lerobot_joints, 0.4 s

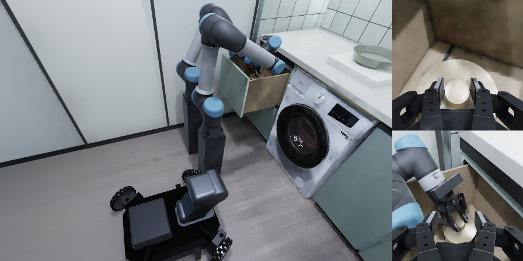R joints -174 -83 114 -158 -47 -43, 536 165 821, 36 73 -58, 90 -44 0, 50. L joints -172 -61 111 -152 -130 71, 594 262 597, 26 -62 -74, -92 -38 0, 35. Camera -381 -1042 1438, 22 68 -70, 95 -31 0
{"right_j1.pos": -174.0, "right_j2.pos": -83.2, "right_j3.pos": 114.5, "right_j4.pos": -157.7, "right_j5.pos": -46.6, "right_j6.pos": -43.0, "right_grip.pos": 59, "left_j1.pos": -171.6, "left_j2.pos": -61.0, "left_j3.pos": 110.7, "left_j4.pos": -152.1, "left_j5.pos": -130.4, "left_j6.pos": 71.4, "left_grip.pos": 42}

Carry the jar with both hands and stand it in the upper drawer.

{"right_j1.pos": -173.5, "right_j2.pos": -84.4, "right_j3.pos": 115.9, "right_j4.pos": -158.4, "right_j5.pos": -48.4, "right_j6.pos": -40.9, "right_grip.pos": 59, "left_j1.pos": -171.5, "left_j2.pos": -61.0, "left_j3.pos": 110.7, "left_j4.pos": -152.2, "left_j5.pos": -130.4, "left_j6.pos": 71.4, "left_grip.pos": 71}
